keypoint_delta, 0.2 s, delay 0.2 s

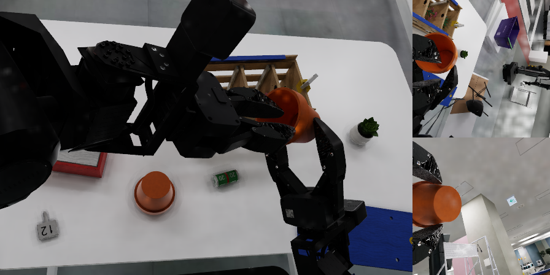R 219 448 267, -29 -48 83, -51 81 29, 67. L 167 382 224, 87 44 23, 34 -18 -92, 25. Camera 735, 15 88 45, 98 -17 0

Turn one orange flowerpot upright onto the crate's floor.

R494482500529509504523464495 L499496499505494482509494493
